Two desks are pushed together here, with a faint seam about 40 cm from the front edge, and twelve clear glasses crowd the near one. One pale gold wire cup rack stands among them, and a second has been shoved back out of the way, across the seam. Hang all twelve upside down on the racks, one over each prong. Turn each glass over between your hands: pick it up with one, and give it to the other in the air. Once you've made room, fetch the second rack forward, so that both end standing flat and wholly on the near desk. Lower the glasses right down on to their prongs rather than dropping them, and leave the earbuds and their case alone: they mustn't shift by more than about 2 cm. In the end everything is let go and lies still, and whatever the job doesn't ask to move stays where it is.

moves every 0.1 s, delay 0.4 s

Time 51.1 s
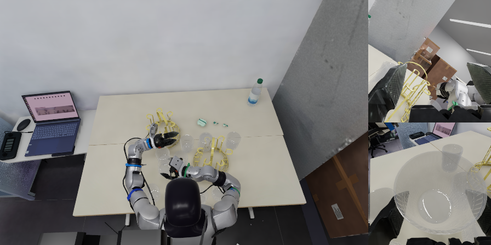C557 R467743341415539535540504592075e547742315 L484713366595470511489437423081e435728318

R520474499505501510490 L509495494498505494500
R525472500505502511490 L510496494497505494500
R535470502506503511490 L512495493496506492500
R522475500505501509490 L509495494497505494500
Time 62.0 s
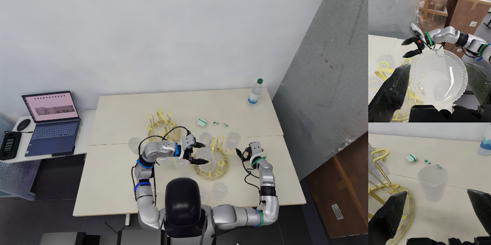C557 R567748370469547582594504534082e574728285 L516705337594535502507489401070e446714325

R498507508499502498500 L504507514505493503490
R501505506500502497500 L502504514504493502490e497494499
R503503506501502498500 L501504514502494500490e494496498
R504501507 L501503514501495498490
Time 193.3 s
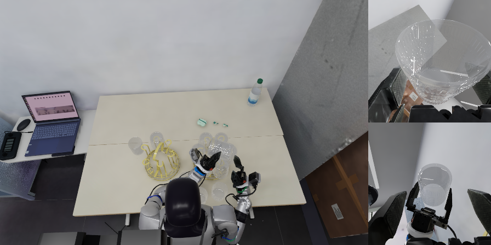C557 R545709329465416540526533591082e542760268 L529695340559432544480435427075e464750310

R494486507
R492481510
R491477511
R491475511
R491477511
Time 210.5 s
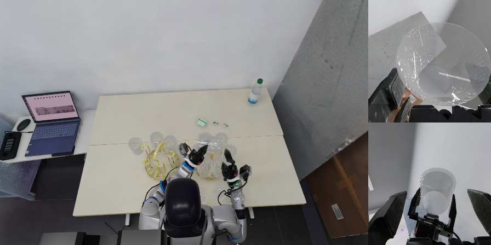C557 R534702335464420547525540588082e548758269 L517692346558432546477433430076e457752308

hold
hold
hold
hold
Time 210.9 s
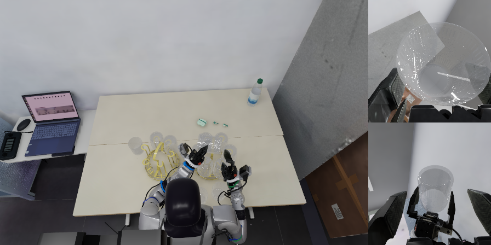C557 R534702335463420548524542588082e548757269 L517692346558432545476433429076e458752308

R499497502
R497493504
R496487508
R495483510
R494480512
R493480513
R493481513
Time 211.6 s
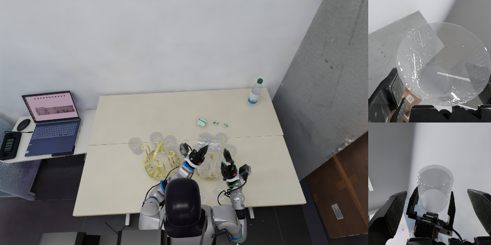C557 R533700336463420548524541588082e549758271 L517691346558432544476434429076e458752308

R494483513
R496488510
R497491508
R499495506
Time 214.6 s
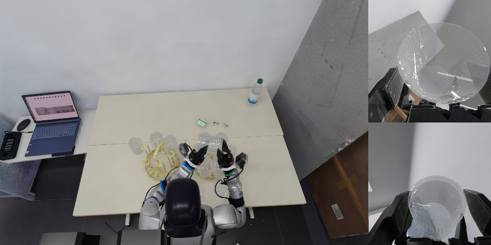C557 R529689343463420548524541588070e550757285 L517692346558432544476434429081e456753307

L482522481
R497499501500500497490 L475515487504497502500
R495498503500500495490 L467510494505494505500
R496499504499500495490 L475503498505495504500
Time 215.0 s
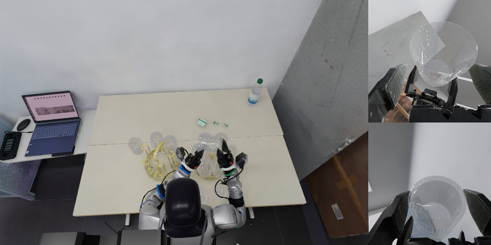C557 R528689343463421548524542588070e551757286 L511699343558433546476432431081e451756302

R495500507498500494490 L473496504505492506500
R493499509498499491490 L469493511506489510500
R488499511498498488490 L462493516507485514500
R486501512497498486490 L462492517506484514500e472486493
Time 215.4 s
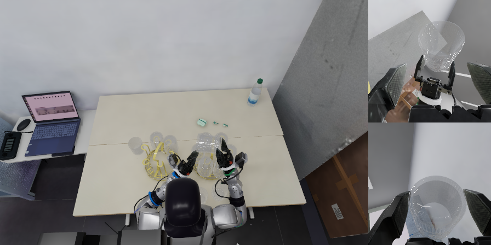C557 R527688343459421547525539588070e552756287 L503705339560435546484434427081e441756296

R483503513496498485490 L462491517506483513500e476486491
R480503513495498484490 L461493517507483514500
R479504514495498484490 L460496518506483516500
R479506513496498483490 L459499518505483516500
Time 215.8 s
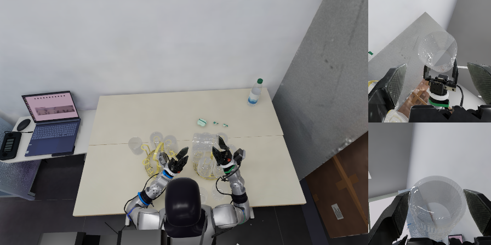C557 R522687345448428546529536589070e556752291 L492703343563441550505438421081e431751294

R480507513496498484490 L458502519504484515500
R481508512496498485490e504487516 L457504519503484515500
R488506510496500489490e500492512 L466503515502488511500e491492488
R490506509497500490490 L468506515502489510500e495496489
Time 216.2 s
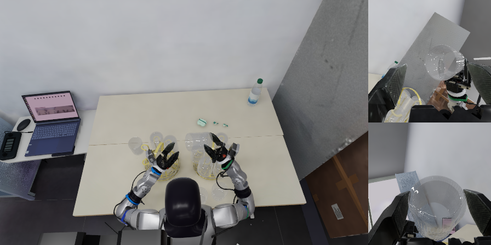C557 R514688348432442545533531589070e560747296 L480702348564451559532447421081e422745290

R490506509497501489490 L465510517501489511500
R490504509498500489490 L464515519501488514500
R490506509498500489490 L463515519500489513500
R491506509498501490490 L462516519499489512500
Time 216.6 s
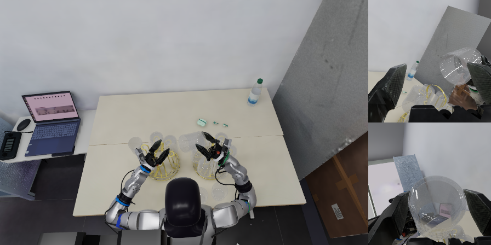C557 R506690350422455544534528590070e561742301 L469705352562459567548453426081e416739284

R491505509498501490490 L460519519498489513500
R495503507498501493490 L470512514499491509500e499498497
R496503508498501493490 L470512513499492510500e499498498
R495504508498501492490 L467514513498491511500
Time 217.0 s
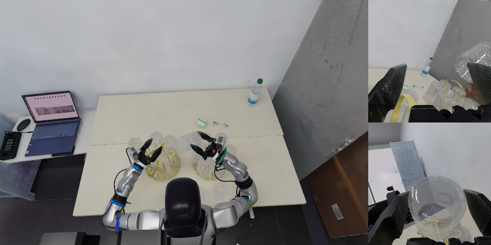C557 R501692351415467542535524590070e562738304 L458712358560470574563460433081e415737282

R492504508499501491490 L461518516496490513500
R495503507499501494490e496495509 L469512512498492509500
R495503507499501493490 L468514511496492509500
R495503508499502491490 L467516511495492511500
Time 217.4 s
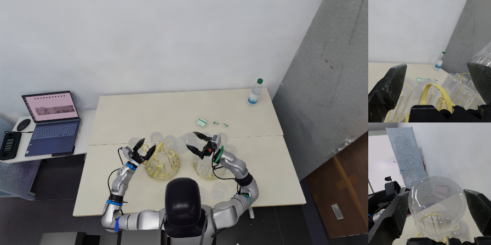C557 R497694352411478541537521591070e562735307 L449718362557480580572465440081e414735281

R494503509499502490490 L462519513494491513500
R492507508498501489490 L460521513492491514500
R491508509498501488490 L459522512491491515500
R493507508498501489490 L464520509491492513500
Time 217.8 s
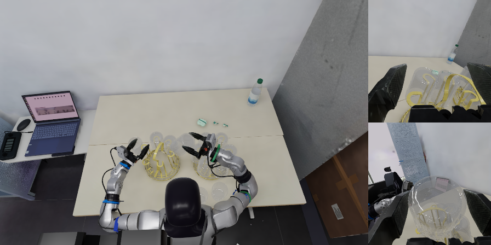C557 R493696352409488539537517591070e561731311 L439725366552491585580470448081e413733281

R492508509498501488490 L466523506490492513500
R490510509498501486490e489485515 L467526505488492515500
R494505509498502491490e491491512 L475517503491494512500
R495508509498502490490 L479521501490494512500
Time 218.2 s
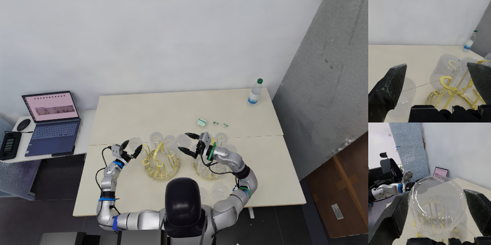C557 R487700353407503537537512592070e560726315 L428733369545508589588477458081e412729282

R494508510498502489490 L482524499488493514500
R489507509499500487490 L483527497486493517500
R490509510498501488490 L487526494485494517500
R496505510499502493490 L490515496491495512500
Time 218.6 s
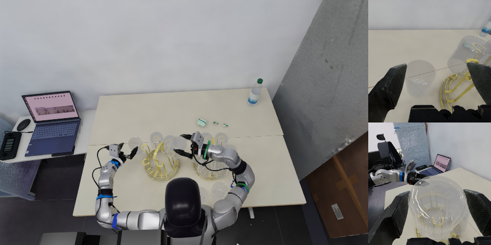C557 R483704353408518534536509593070e556722319 L422742370538526589592483465081e412726284

R497505510499502494490 L493512496493496509500
R497502510500503495490 L494510497495496507500
R495500509501502496490 L494509497495497507500
R498500508501502498490 L494506502498497505500
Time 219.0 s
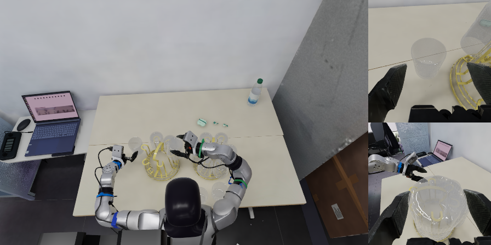C557 R478709354411533531534505594070e552717322 L420752368528547583596493471081e411725285

R500498508501503500490 L494503505500498503500
R500497507501503502490 L494503507502498502500
R500496507501503503490 L491502507502497502500
R500496507502503503490 L492500507502497502500
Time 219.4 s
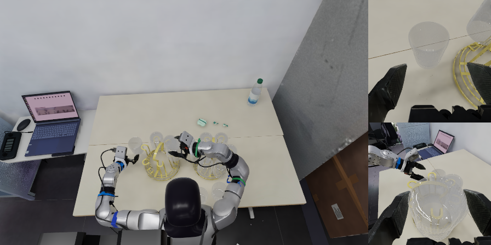C557 R476712355413540530534503594070e550716324 L420758367524555580596496473081e412725286

R500494507502503503490 L492499507502498502500
R500494506502502503490 L492499506502498502500
R501492507502503502490 L491497505502498502500
R502491507502503502490 L492494503502498502500
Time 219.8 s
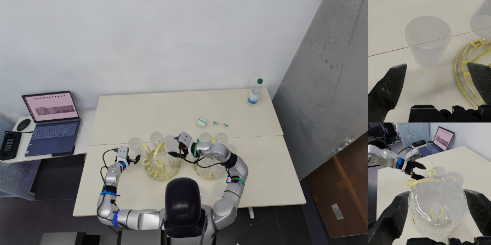C557 R475715355414540530534504594070e550717324 L421761369524555580596497473081e412727287

R502490506502502503490 L492493503502498501500
R502490505502502503490 L492493503502498501500
R503490506502502503490 L492493503502498501500
R502491505501502502490 L494494502502498501500
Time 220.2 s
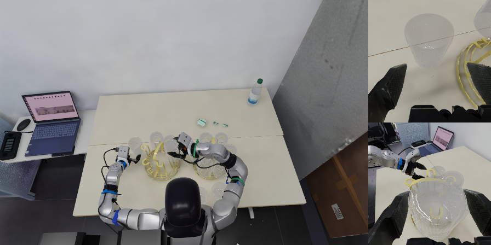C557 R475716355414540530534503594070e549718324 L421762370523556580596497473081e413728288

R502493504 L496494502
R501496502 L497496501
hold
hold
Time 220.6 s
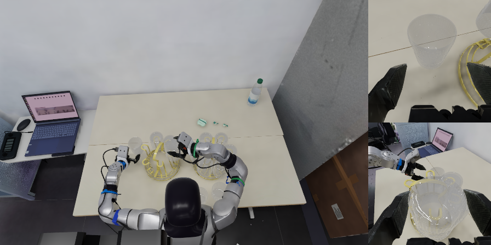C557 R475714356413539532535503593070e549717324 L420761370522555580597498474081e413727288

hold
hold
hold
hold
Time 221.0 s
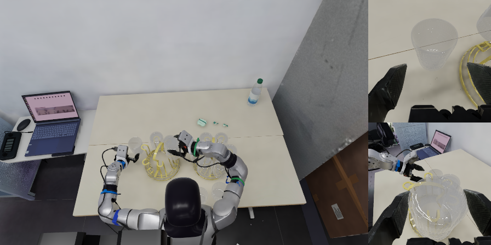C557 R475713357414538532536503593070e549717324 L419761370521554581597499475081e413728289

R501502499501501499490 L502502505
R501505499501502499490 L503504511
R501509499501503499490 L504510517
R500513498500504500490 L505516519
R496513499500504500490 L504520520
R492513500500504500490 L506521521
R492515501500504499490 L504519520
R494519500500505498490 L506519518
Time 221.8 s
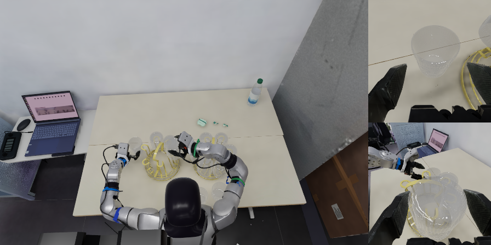C557 R476716357416539537540501592070e549719324 L420761376522553582597498475081e415730294

R496521499500506497490 L504516513
R497522498500507497490 L504511510
R497524497500504498490 L502506505
R496525497500502498490 L504504502
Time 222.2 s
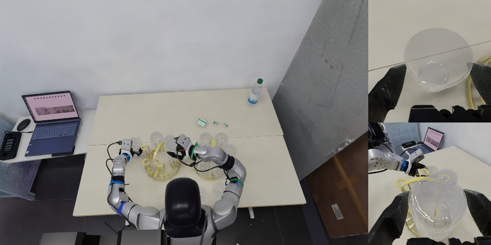C557 R474720358418540542545500589070e548722324 L422767384521553582597498476081e420733301

R497525498 L504502501500502501477
R498523499 L505501501500502501477
R498516498 L505501501500502501484
R497512498500499499490 L506501501499502501484
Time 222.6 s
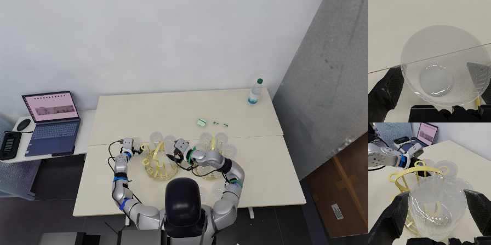C557 R473728357422542546551499586070e548727323 L421769386520554582597498477081e423733305

R497511497 L505501501499502500483
R498514497 L504502500
R499513498 L502501500
R498510497 L501501500
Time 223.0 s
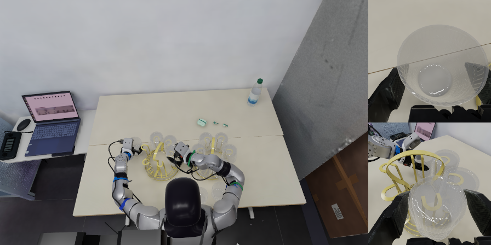C557 R473734358424543548552497585070e548731321 L422769386521554582597499476075e423733305

R497509497
R497507497
R497506497
R498507497
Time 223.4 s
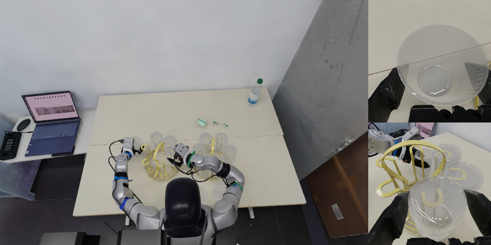C557 R474738358424544548552498585070e548732320 L423769386521554581597499475075e423733305

R498506497
R498504497
R497502497
R497502497
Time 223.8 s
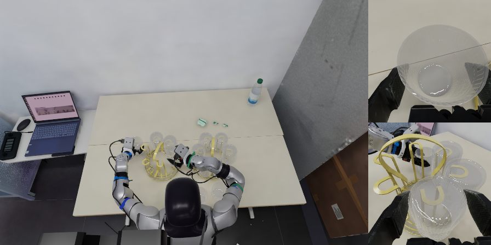C557 R474740358424544548552497585070e549733320 L423769386522554581597499475075e423733306

R498502497
R498502497
R498501497
R498500498
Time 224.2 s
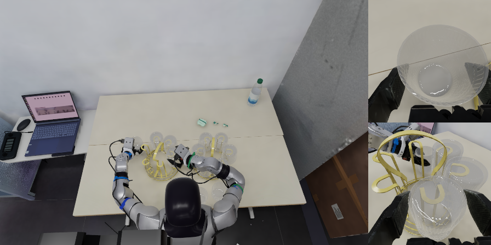C557 R474741358424544548552497585070e549734319 L423769386522554581597499475075e423733306

hold
hold
hold
hold
R500501499 L500491499
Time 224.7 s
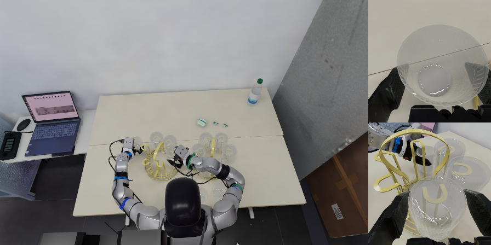C557 R473741357423544547551498586070e549734319 L423769386522554581597499475075e423733305

R500502500 L500481499
R500501500500500500514 L500467499
R501501500500500500513 L498453501504500499490
R501502500499500500510 L501457504506500498490
R502503500 L502455505508500494490
R502504501 L503451506510501491490
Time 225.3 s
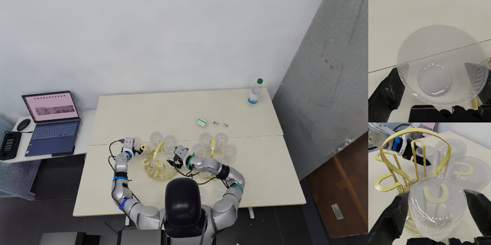C557 R473741357423543547551497586072e549734319 L422768384521559578597499475075e422731305

R502504500 L500444506512501490490
R505500498 L505440506513502489490
R508496495 L510441505513502488490
R508493493 L514441504514503487490
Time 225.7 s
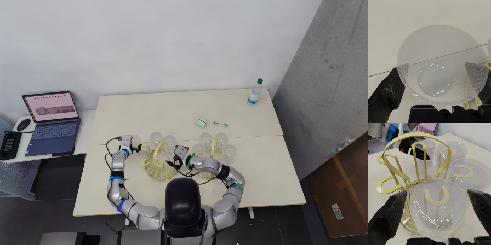C557 R473740357423542547551498586082e549734319 L422758384522556580597497475075e419727303

R505495493 L510452503512502491490
R506494493 L512452502512502490490
R508493492 L516449501512503488490
R509491491 L520443501514504486490
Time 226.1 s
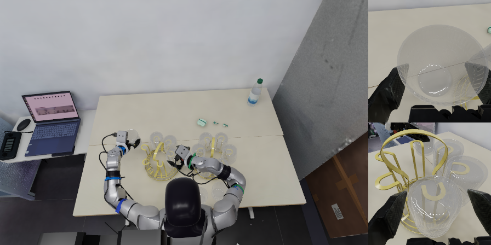C557 R475740356423543547551497586082e550734318 L424743385529545584596489473075e418724302

R511489489 L524444499515505485490
R513487488 L528446497515506484490
R513488488 L527452496514506485490
R514486490500498503500 L530458494512506485490
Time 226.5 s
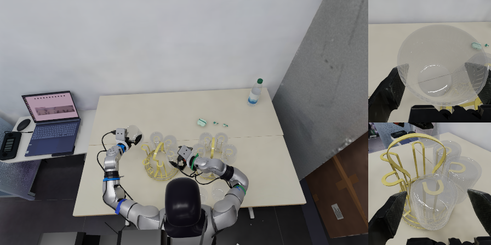C557 R478737354423543547551497586082e553732317 L429733385536535587593481469075e417723302

R516483492501497506500 L532461493512507484490
R515483493501497506500 L530462492511507485490
R513479494503496509500 L529462490511507484490
R514477495503495511500 L531462488512507484490e509516505
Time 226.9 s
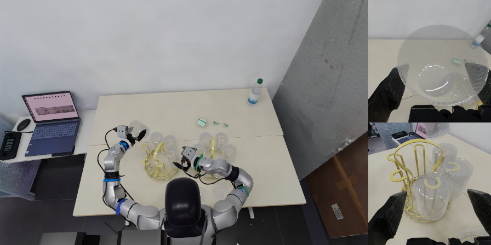C557 R483733352423543548552497586082e558730315 L438722385544520587588472462075e418724302

R514478497504496510500 L531465488511507484490e510517506
R515475499505496511500 L529465486510507484490
R516476499505496512500 L527466485510506484490
R516478500505497512500 L528469484509507485490
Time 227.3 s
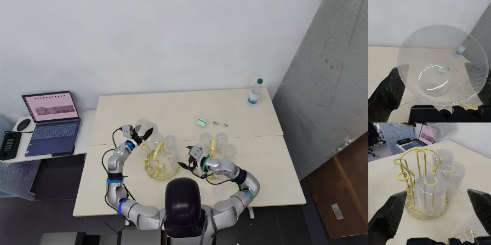C557 R489728349418535544548501588082e563729309 L450716383554506584579461452075e420728303

R518478500506497512500 L528468482509507484490
R519478500506496513500 L528468480508507483490
R518481500505496512500 L527472480507507484490
R519482500505497512500 L525471478507507484490
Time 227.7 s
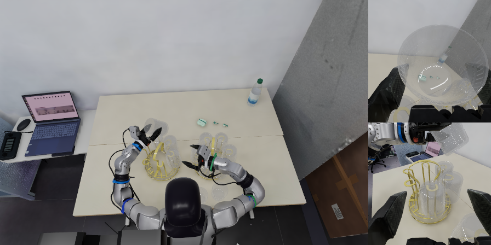C557 R494721348412522541543504590082e567730303 L462710379561492579567454443075e424735305

R521483497505496513500 L525472477506508483490
R519486498505497512500 L523475478506508484490e522517504
R521486497506497513500 L523477477505508483490e526518503
R523487496506496514500 L525480475504508483490
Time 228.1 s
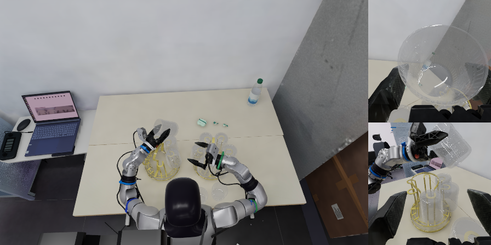C557 R500715348407507537537506593082e568733298 L472704374565478573555447435075e429740306

R520489497505497511500 L518482479504506486490
R522490495505496512500 L519484478503507485490
R526491492506495514500 L524488476502510483490
R531491491507495517500 L528489472502513480490
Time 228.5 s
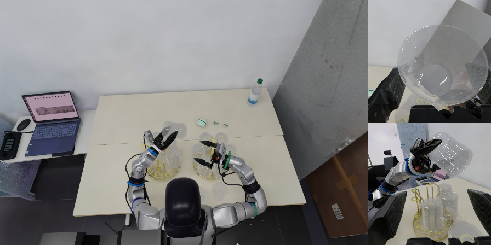C557 R508710347406490533532507595082e568737294 L483700367567464565537441429075e437746307

R532491491508495517500 L526490472503513480490
R521495494505497511500 L516491480503508486490
R518496494504497509500 L514492481502508488490
R516496493504496509500 L514492481502508488490
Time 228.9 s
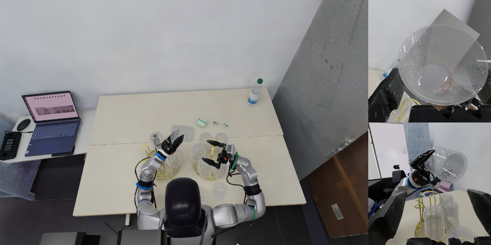C557 R517707345408472526526505596082e567741291 L492697360565451557517436425075e445752306

R516497493503497510500 L514493481501508488490
R514497494503497509500 L512493483502507489490
R512497494503497508500 L509493484502506490490
R510497495503497507500 L509493485502506491490
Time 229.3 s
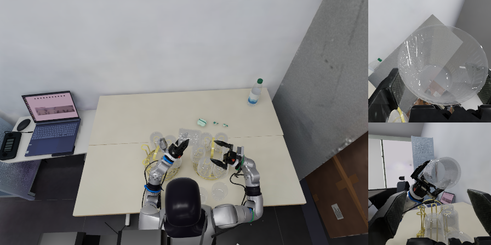C557 R524705343411459521522502598082e565744290 L498696355562441551500435424075e453756303

R506498497502498505500e498502500 L505495489501504494490e508502496
R504498497501498504500 L504495491501504495490
R500497498500498503500 L504495491501504494490
R499497499e499500501 L503494491502503495490e502501499
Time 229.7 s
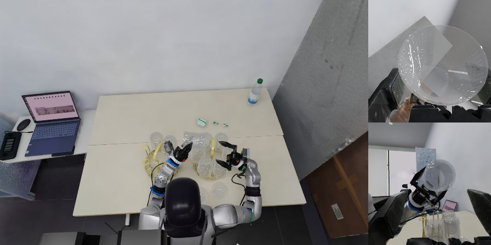C557 R529705342415450517519501598082e564745290 L501696352559435547489435424075e457757301

R496496499 L503495491501503495490
R496497499e500500501 L502495493501502496490e498500500
R494496499 L503494491501503495490
R493495500 L504495490501504494490
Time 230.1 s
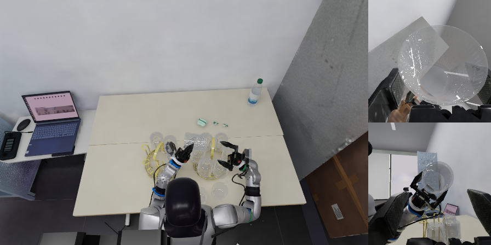C557 R530704342416448516519500598082e563746290 L503696350558433546485436425075e459758300

R494496500 L502494491501504494490
R496499499 L501494493501503496490
R497500499 L500494495502502497490
R498500499 L500495495501502497490
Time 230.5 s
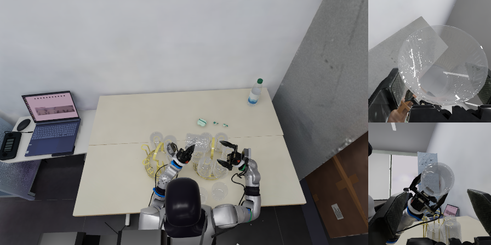C557 R528703342416448516519499598082e563746291 L504696349558432545483436425075e459758299

R498501499 L500494494501502497490
R498501499 L499493494502501497490
R498500499 L499494494502501497490
L500496496
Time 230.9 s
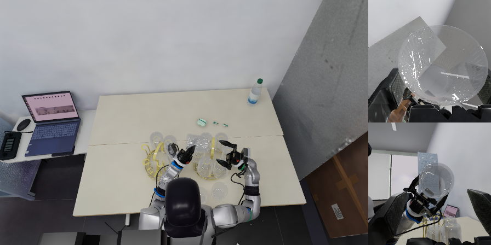C557 R528702342416448516519499598082e563746291 L504697349557431545481436425075e459758299

L500498498
hold
hold
hold
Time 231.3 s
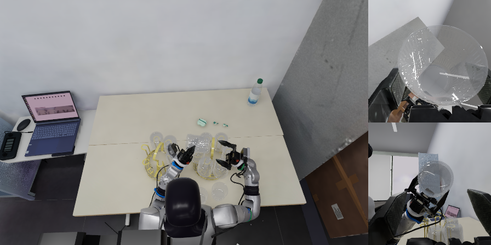C557 R527702342417447515517500599082e563746291 L504695348556429543479438425075e459758299

hold
R497498501
R494495501
R488490502
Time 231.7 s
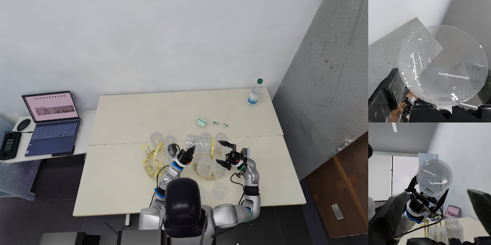C557 R527702341416447515517500599082e563746291 L504695348556429543479438424075e460758299

R484486503
R480484504
R479484504
R480485504
R482487504
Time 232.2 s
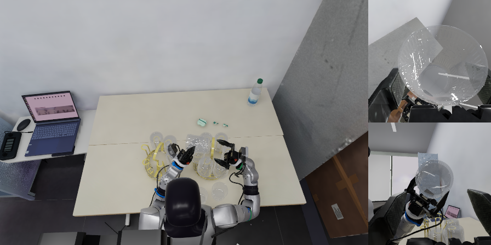C557 R524700342416447515517500598082e563745293 L504695348556429543479438424075e460758299

R486491504
R489493503
R493496502
R496497501
